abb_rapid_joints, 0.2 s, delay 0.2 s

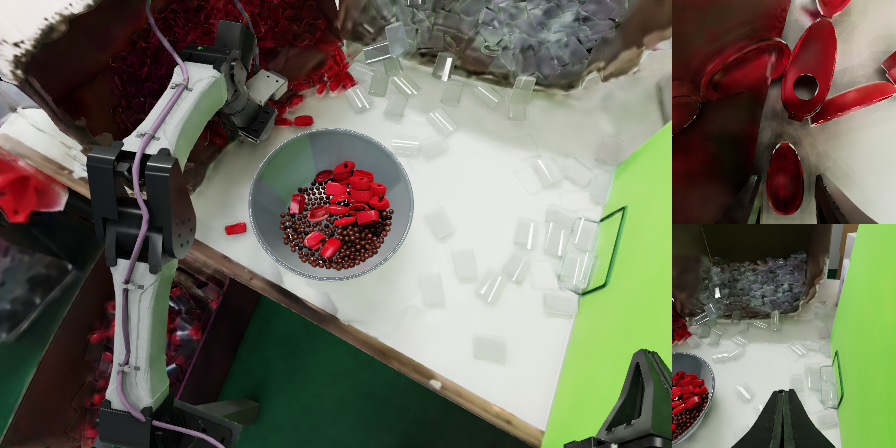R joints 17 43 74 -50 16 5, 234 -208 420, 95 0 -31, 0 -100 0, 0. L joints 9 148 130 -59 5 21, 542 304 19, 22 -5 -97, -21 -98 0, 27. Camera 153 1 752, 32 12 -94, 33 -94 -1
T_ROB_R: MoveAbsJ [16.6,43.0,74.2,-50.0,15.6,5.2], vmax, fine, tool0;
T_ROB_R: g_MoveTo 0.0;
T_ROB_L: MoveAbsJ [9.3,148.4,129.6,-59.0,4.7,21.1], vmax, fine, tool0;
T_ROB_L: g_MoveTo 26.6;

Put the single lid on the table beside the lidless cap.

T_ROB_L: MoveAbsJ [9.3,149.4,130.2,-59.0,4.6,20.8], vmax, fine, tool0;
T_ROB_L: g_MoveTo 25.9;
